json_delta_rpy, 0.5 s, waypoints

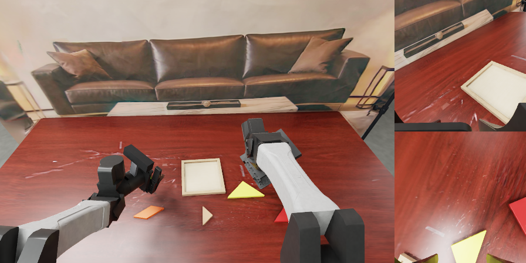R 501 -218 104, 38 -40 -83, -89 -41 -21, 71. L 516 121 99, 79 -52 -32, -59 -79 -17, 56. Camera 72 -33 702, 73 1 -68, 1 -100 -1

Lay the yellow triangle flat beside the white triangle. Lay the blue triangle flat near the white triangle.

{"right": {"position": {"x": 3.7, "y": 41.2, "z": -32.1}, "rotation": {"roll": 10.6, "pitch": 10.5, "yaw": 3.3}}, "left": {"position": {"x": 44.8, "y": 61.9, "z": 3.0}, "rotation": {"roll": 0.2, "pitch": 1.0, "yaw": -10.3}}}
